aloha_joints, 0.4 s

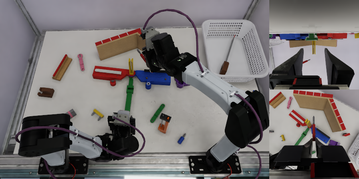R joints 35 92 77 -24 3 3, 370 -49 192, 68 41 -61, 52 -86 0, 10. L joints -83 94 23 32 -73 -36, 190 57 52, 98 -11 -17, 11 99 1, 54. Camera -177 -14 929, 50 3 -87, 0 -100 -3
[-1.446, 1.643, 0.407, 0.561, -1.274, -0.635, 0.61, 0.617, 1.601, 1.349, -0.412, 0.059, 0.049, 0.11]

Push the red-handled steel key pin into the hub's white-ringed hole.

[-1.446, 1.643, 0.407, 0.564, -1.274, -0.635, 0.61, 0.722, 1.497, 1.104, -0.326, 0.118, 0.105, 0.00]
